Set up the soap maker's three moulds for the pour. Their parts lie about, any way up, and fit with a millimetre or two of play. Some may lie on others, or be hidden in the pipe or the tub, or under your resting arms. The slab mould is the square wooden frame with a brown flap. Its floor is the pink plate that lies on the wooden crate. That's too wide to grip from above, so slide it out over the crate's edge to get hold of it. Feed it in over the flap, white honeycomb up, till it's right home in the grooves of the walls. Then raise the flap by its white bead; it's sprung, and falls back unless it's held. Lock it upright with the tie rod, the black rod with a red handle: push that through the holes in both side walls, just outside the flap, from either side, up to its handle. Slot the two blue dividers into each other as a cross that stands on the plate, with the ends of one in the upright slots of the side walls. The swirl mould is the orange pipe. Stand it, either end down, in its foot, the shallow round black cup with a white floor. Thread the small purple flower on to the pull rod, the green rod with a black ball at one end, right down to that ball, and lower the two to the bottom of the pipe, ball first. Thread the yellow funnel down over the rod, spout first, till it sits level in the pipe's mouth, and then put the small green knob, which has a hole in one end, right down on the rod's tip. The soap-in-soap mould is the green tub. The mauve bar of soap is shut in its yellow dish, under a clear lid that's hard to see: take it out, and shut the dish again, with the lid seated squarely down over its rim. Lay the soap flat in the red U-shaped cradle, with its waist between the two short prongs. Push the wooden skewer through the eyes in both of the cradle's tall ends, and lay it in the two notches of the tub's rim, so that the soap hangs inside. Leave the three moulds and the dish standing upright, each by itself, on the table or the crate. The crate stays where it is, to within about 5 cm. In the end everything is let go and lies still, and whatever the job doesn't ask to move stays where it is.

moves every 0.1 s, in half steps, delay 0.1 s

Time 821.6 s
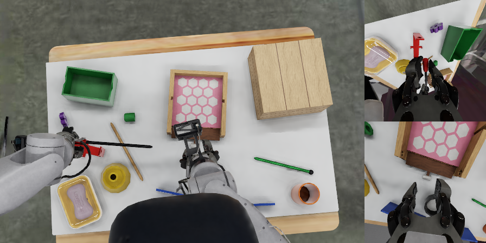C580 R517825286487587548597500525045e579763200 L438809291501597526507474596013e387710225

L522554535
L515536523
L511528521
L511528523
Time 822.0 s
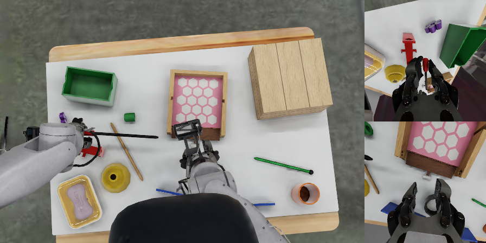C580 R517825286487587548597500525045e579763200 L441818297500597526506474596013e392716231

L511528519
L509522515498500498490
L507518510
L505514510
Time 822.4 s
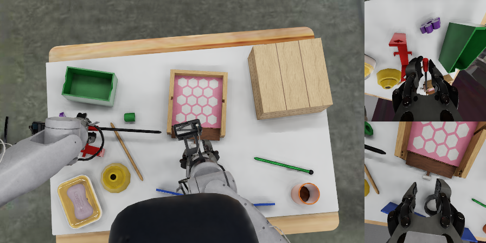C580 R517825286487587548597500525045e579763200 L442823301501597525506475597013e396719235

L505512508
L506512506
L506512506
L506512506
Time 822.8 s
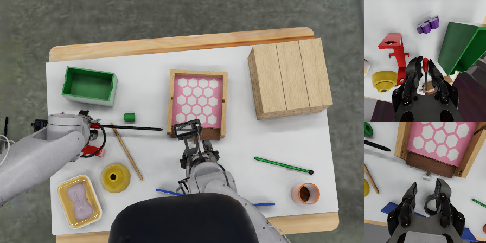C580 R517825286487587548597500525045e579763200 L443825303501597525506475597013e398721236

L506508504
L504504500
hold
hold
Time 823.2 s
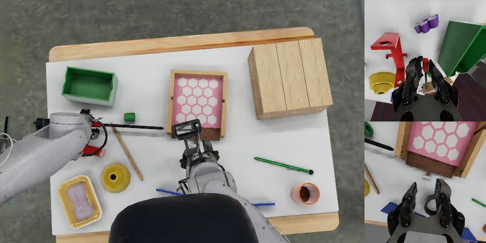C580 R517825286487587548597500525045e579763200 L444826304501597525506475597013e399722237

hold
R498510504
R498520506
R498520508
R498516506
R498512506
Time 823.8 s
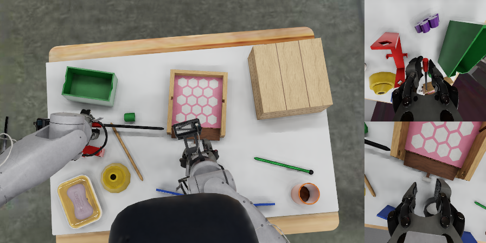C580 R516829287487587548597500525045e578763201 L444826304501597525506475597013e399722237

R498510504
R498510506
R496510506
R498510504
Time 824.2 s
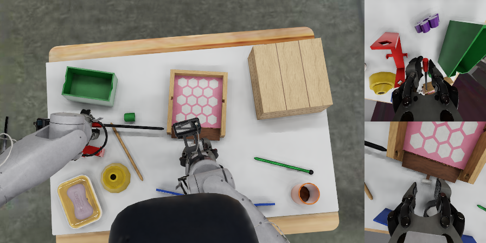C580 R516831288487587548597500525045e577763202 L444826304501597525506475597013e399722237

R498506502500502502468
R498502502500502502468
R498500500500500500480
R498500498500500500489
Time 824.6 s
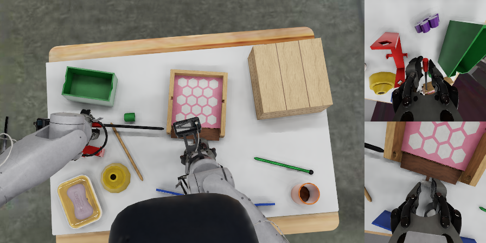C580 R516832289487587548597501525024e577763202 L444826304501597525506475597013e399722237

R498500500500500500489
R498500498500500500489
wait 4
R500484500
R502468500
R502460506
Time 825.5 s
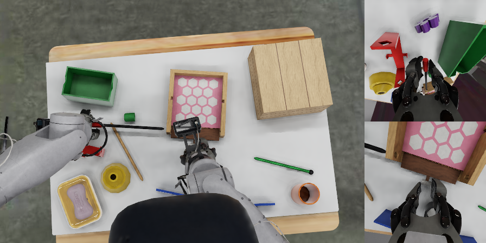C580 R516830289487587548597501525024e577763202 L444826304501597525506475597013e399722237

R503462510
R503464518
R502464526
R502468532
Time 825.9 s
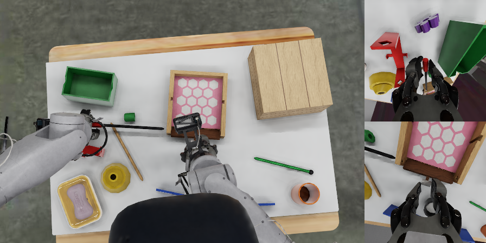C580 R516822291487587547597501525024e578763204 L444826304501597525506475597013e399722237

R502472536
R502478532
R502486526
R503492520
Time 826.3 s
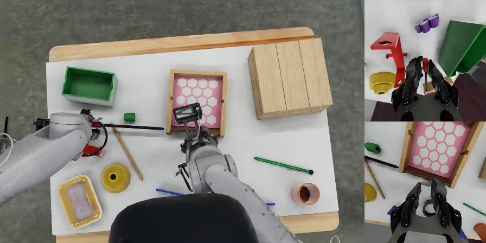C580 R516819296487587548597501525024e577764207 L444826304501597525506475597013e399722237

R501496512
R501496512
R501496514
R503496516
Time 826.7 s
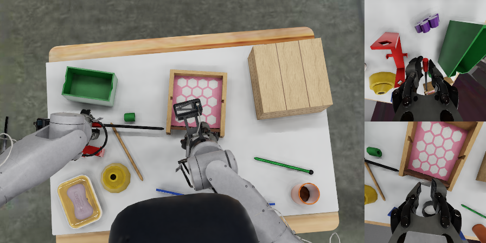C580 R516818298487587548597501525024e577764209 L444826304501597525506475597013e399722237

R501498512
R502498506
hold
hold
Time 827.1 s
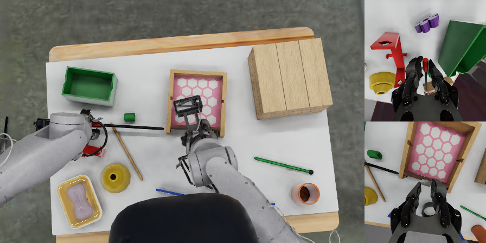C580 R516817300487587548597501525024e576764210 L444826304501597525506475597013e399722237

hold
L504502498
L508502499
L512502499
L514500499
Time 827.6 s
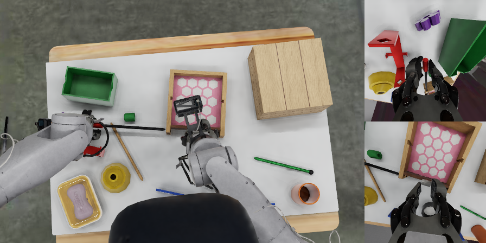C580 R516817300487587548597501525024e576764210 L445827304501597525506475597013e399722237

L510500499
L512498501
L514498501
L512498501
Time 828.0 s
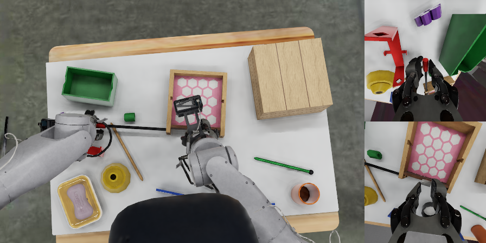C580 R517817300487587548597501525024e576764210 L447827303501597525506475597013e400723238

L512498499
L514498499
L514498501
L508498501
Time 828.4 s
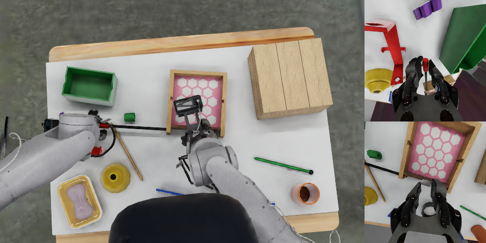C580 R517817300487587548597501525024e576764210 L450827303501597525506475597013e401723238

hold
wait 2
L530498500
L560498498502498502490
L580498495
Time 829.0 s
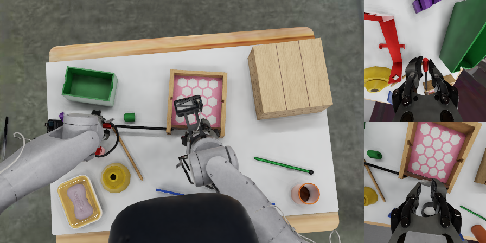C580 R517817300487587548597501525024e576764211 L453827303500597525505475597013e403724239

L580498495
L548500499
L546500499
L556500498
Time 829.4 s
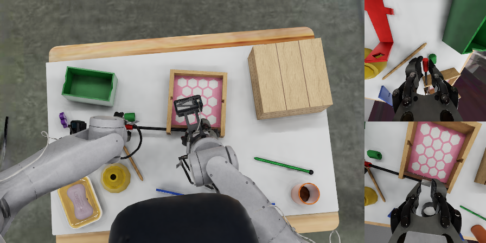C580 R517817300487587548597501525024e576764211 L466827302500597526506474597013e410728243

L550498497
L544500499
L546502499
L548500497
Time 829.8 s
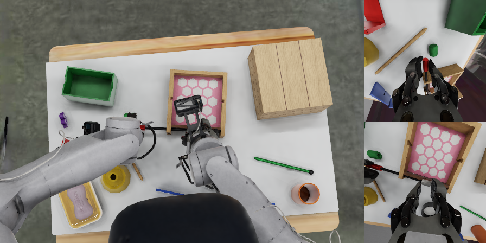C580 R517817300487587548597501525024e576764211 L476827302500597526506474596013e416731245

L528500500
L520500501
L522500501
L522500499
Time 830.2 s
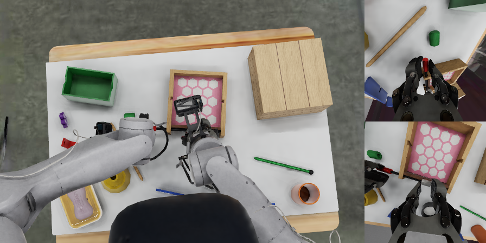C580 R517817300487587548597501525024e576764211 L483827301500597526506474596013e421732247

L512500501
L512500501
L514500501
L516500499
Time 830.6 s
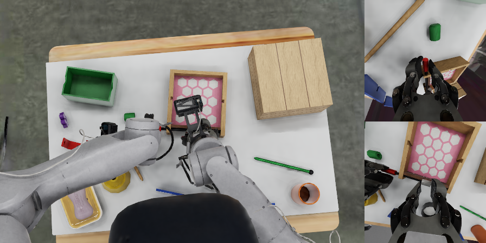C580 R517817300487587548597501525024e576764211 L486827301500597526506474596013e423733247

L512500501
L512500501
L514500501
L510500501
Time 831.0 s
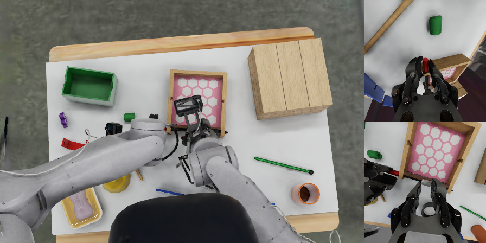C580 R517817300487587548597501525024e576764211 L489827301500597526506474596013e425734248

L506500500
L504500500
hold
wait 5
R500500500500500500518 L504500500500500500520
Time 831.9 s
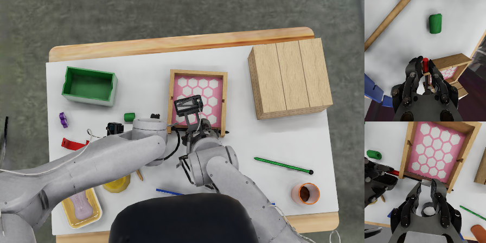C580 R517817300487587548597501525024e576764211 L489827301499597526506474596013e426734248

R500500500500500500518 L504500500500500500520
R505470490500500500513 L501458492498500500516
R509440481 L495418486
R517438485502496500500 L504436468496506494500
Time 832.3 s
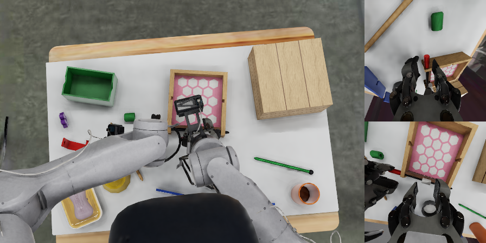C580 R517813299487587548597501524041e577763210 L490822299499597524505476597032e424733248

R525452490502492500500 L510478442493508490500
R530460494500494500500 L507502428489508491500
R536462498502492500500 L511508427487510491500
R542462503502490500500 L511510427487510489500
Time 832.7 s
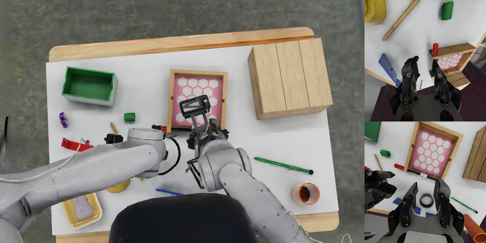C580 R521802297483586548596502529041e583763210 L492816288507598518509481598032e418732245

R546468503500492498500 L508512432487508491500
R546468505502492498500 L506512430487508491500
R544466505502490498500 L508512430487508491500
R542470503502492498500 L506512434489508491500
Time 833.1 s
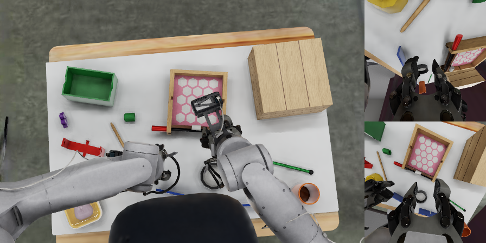C580 R529794297479585548593502538041e591761210 L495818273517598507514490599032e414733241

R528482504 L503508460492506496500
R524486502500496498500e537486514 L500506466494506498492
R522486499498494500500e543482517 L502506466494504496492
R526484506502496498500 L502506464494504496495
